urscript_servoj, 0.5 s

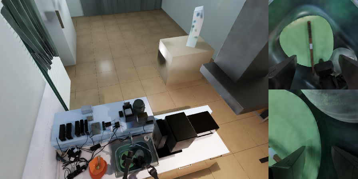R joints 20 148 77 20 -11 55, 485 -39 -156, 51 39 -77, -34 -73 -59, 34. L joints -24 124 113 -59 -13 -64, 472 77 117, 40 7 -91, 62 -75 22, 55. Camera -65 126 2064, 64 -16 -75, -25 -97 0
servoj([0.3422, 2.5905, 1.3502, 0.3414, -0.1970, 0.9518]) # right
rq_move(154) # right
servoj([-0.4224, 2.1575, 1.9789, -1.0319, -0.2258, -1.1162]) # left
rq_move(93) # left

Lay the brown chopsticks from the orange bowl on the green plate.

servoj([0.3444, 2.5694, 1.3374, 0.3407, -0.1962, 0.9548]) # right
rq_move(142) # right
rq_move(89) # left
